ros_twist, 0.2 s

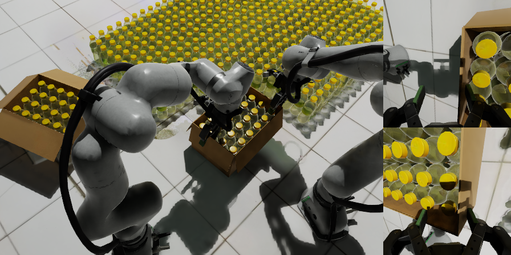R 381 -277 180, -26 36 -90, 53 -72 -44, 80. L 267 50 203, -23 38 -89, 53 -72 -45, 79. Camera -321 247 1191, 55 -12 -82, -19 -98 2

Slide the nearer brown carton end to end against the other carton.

right_twist: {linear: {x: 0.000, y: 0.000, z: 0.000}, angular: {x: 0.00, y: 0.00, z: 0.00}}
right_gripper: {position: 0.080}
left_twist: {linear: {x: -0.083, y: -0.060, z: -0.001}, angular: {x: 0.00, y: 0.00, z: 0.00}}
left_gripper: {position: 0.080}
